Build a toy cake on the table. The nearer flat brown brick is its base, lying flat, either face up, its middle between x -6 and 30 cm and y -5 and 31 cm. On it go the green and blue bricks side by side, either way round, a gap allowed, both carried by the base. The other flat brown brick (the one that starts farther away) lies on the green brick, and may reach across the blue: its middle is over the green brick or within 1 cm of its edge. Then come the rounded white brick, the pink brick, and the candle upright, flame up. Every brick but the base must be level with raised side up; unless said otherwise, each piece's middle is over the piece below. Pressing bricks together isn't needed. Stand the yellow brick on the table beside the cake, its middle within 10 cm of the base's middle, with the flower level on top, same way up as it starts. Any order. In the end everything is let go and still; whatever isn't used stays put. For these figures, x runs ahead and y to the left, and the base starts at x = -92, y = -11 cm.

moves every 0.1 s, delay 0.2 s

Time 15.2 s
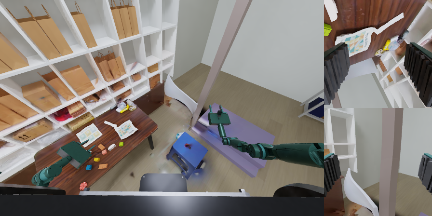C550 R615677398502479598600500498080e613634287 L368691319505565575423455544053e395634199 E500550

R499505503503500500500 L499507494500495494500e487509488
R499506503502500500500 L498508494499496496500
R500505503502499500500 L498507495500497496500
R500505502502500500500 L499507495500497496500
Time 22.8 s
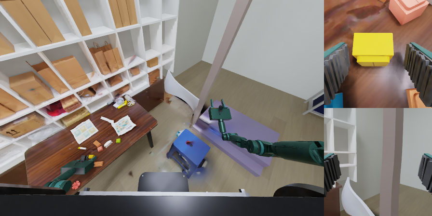C551 R616663403501467594600500499080e613631291 L362721305500576565600500500044e375628196 E500550

L500501500500500500494
L500500500500500500495
L499500500500500500495
L499501500500500500495
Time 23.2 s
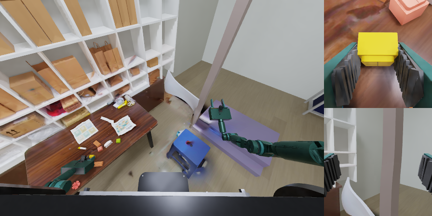C551 R616663403501467594600500499080e613631291 L362721305500576565600500500032e375628196 E500550

L500486500500500500505
L500471500
L500480500498506505500
L500495499495513510500
L501498500495515511500
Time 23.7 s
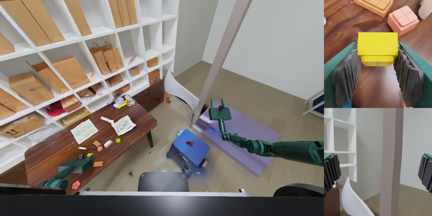C551 R616663403501467594600500499080e613631291 L362713306500577564600503497032e373626195 E500550

L500498500495514511500
L500498500495514512500
L500498501495515512500
L500498501494515511500
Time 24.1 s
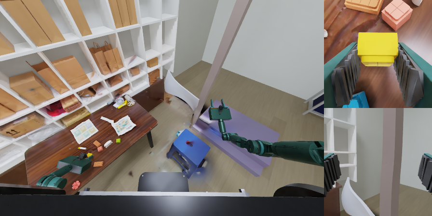C551 R616663403501467594600500499080e613631291 L362712305500582558595519474032e367625196 E500550

L499498501494515512500
L500498501495514512500
L500498501495514511500
L500498501495515511500
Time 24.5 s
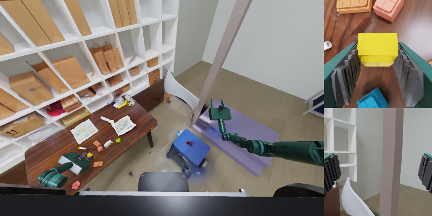C551 R616663403501467594600500499080e613631291 L362712305497586551582531452032e360624200 E500550

L500498501495515511500
L500498501495514511500
L500497501495514512500
L500498501495514512500
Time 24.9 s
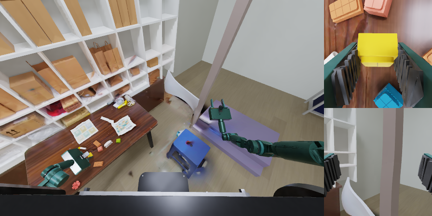C551 R616663403501467594600500499080e613631291 L363711305493589545563539433032e354624205 E500550

L500498501495515512500
L500498501495515511500
L500497501495515511500
L500497501495514511500
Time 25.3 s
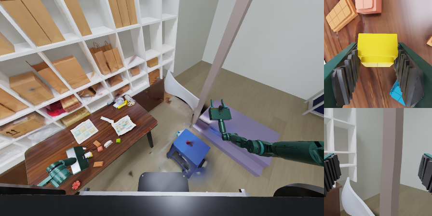C551 R615663403501467594600500499080e613631291 L363710306486590541539543418032e349624211 E500550

L500498501495514511500
L500498502495515512500
L499498502494515512500
L499498502494514512500
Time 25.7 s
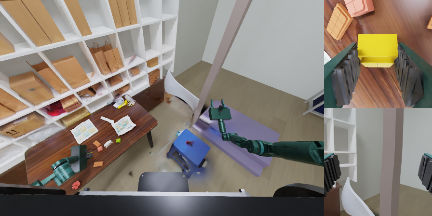C551 R615663403501467594600500499080e613631291 L363709306479590538512540409032e346625218 E500550

L500497501495514511500
L501498501498508506500
hold
hold
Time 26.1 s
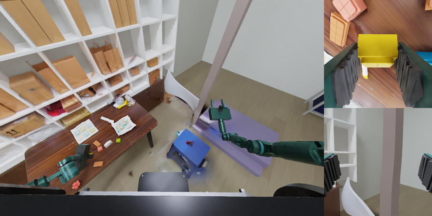C551 R616663403501467594600500499080e613631291 L363708306473589536490535407032e344626223 E500550

hold
L498504499499502503500e501502500
L493510498499507510500e506505500
L488515497498514518500e512508499
L490516498497520523500e517511499
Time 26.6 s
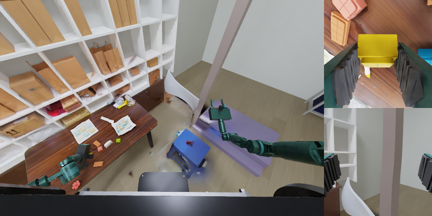C551 R616663403501467594600500499080e613631291 L361709306468587537483533407032e346627223 E500550

L495515500497523526500e520512499
L503510503497525527500e522513500
L510507505497524525500e521512500
L513504505498520520500e517509500
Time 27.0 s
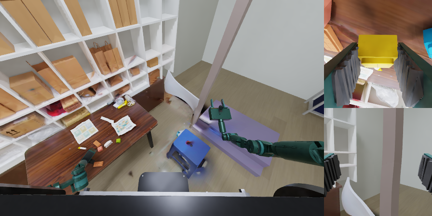C551 R616663403501467594600500499080e613631291 L359715306451574547443514419032e353631223 E500550

L511501503499513512500e510505500
L505500501500505504500e503502500
hold
hold
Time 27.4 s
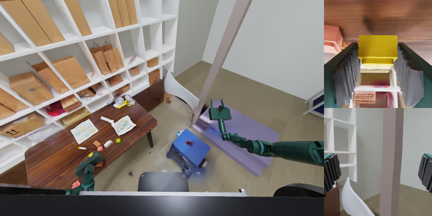C551 R616663403501467594600500499080e613631291 L363716307448565556427501432032e358633223 E500550

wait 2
L501507500499500499500
L502513500
L503514500498499499500
L503510500
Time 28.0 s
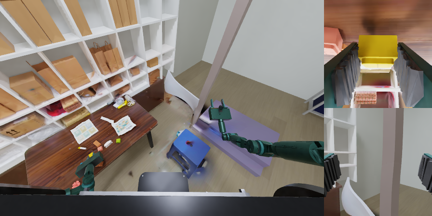C551 R616663403501467594600500499080e613631291 L363718307448565556427500432032e358634224 E500550

L501506501
L500503500500500500517
L500501500500500500517
L500500500500500500510
